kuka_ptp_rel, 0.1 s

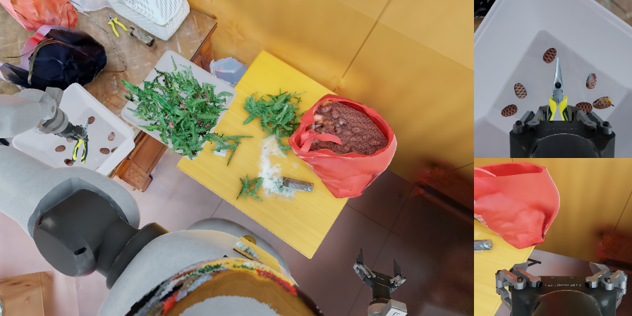R joints -109 58 33 92 21 4 -14, 301 -348 125, 78 20 -59, 26 -97 1, 102. L joints 107 -13 -7 -62 -98 30 11, 106 689 81, 2 1 -100, 44 -90 0, 33. Camera 84 32 1234, 21 13 -97, 53 -85 0

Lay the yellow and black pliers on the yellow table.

L: PTP_REL {A1 0.38, A2 0.34, A3 -0.11, A4 -0.21, A5 -0.21, A6 -0.02, A7 -0.02}
L: GRIP(0.0)
